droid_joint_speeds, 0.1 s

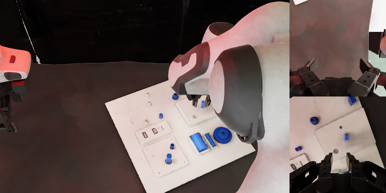R joints -1 6 0 -144 2 153 -46, 476 -259 99, 4 2 -100, -3 -100 -2, 29. L joints 1 -40 1 -155 -1 113 44, 324 256 289, -3 -3 -100, -100 -5 3, 85. Camera -128 -50 961, 59 -2 -81, -4 -100 0

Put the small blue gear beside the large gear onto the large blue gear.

[0.14, 0.38, 0.09, 0.59, -0.01, -0.22, -0.06, 0.66, 0.00, 0.00, 0.00, 0.00, 0.00, 0.00, 0.00, 0.00]
